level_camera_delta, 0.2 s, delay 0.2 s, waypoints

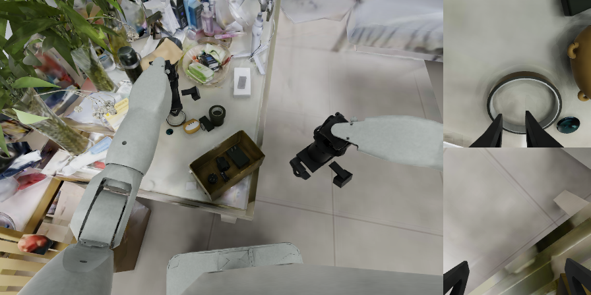R 271 639 256, 0 100 0, -82 1 -58, 89. L -179 698 502, -2 100 2, 23 2 -97, 22. Base. Head -6 63. Camera 1158, 0 90 45, 100 -1 0

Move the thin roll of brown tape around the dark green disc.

R499500500500500500501 L497507509496506508501 B500500500
